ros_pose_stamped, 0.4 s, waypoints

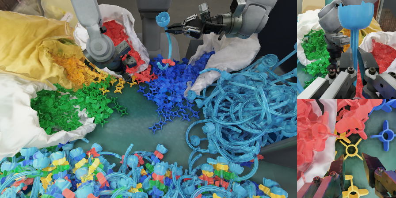R 518 -124 49, -18 23 -96, 81 59 -1, 29. L 490 43 341, 5 -99 -9, -100 -6 6, 10. Camera 983 -26 757, -45 0 -89, -1 100 0
right_pose: {position: {x: 0.5183, y: -0.1243, z: 0.0490}, orientation: {x: -0.449, y: -0.881, z: -0.065, w: 0.134}}
right_gripper: {position: 0.0288}
left_pose: {position: {x: 0.4898, y: 0.0433, z: 0.3414}, orientation: {x: 0.549, y: -0.492, z: 0.476, w: 0.479}}
left_gripper: {position: 0.0096}

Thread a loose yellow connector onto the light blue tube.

right_pose: {position: {x: 0.5164, y: -0.1202, z: 0.0445}, orientation: {x: -0.451, y: -0.880, z: -0.067, w: 0.136}}
right_gripper: {position: 0.0297}
left_pose: {position: {x: 0.4895, y: 0.0431, z: 0.3413}, orientation: {x: 0.550, y: -0.493, z: 0.476, w: 0.478}}
left_gripper: {position: 0.0000}
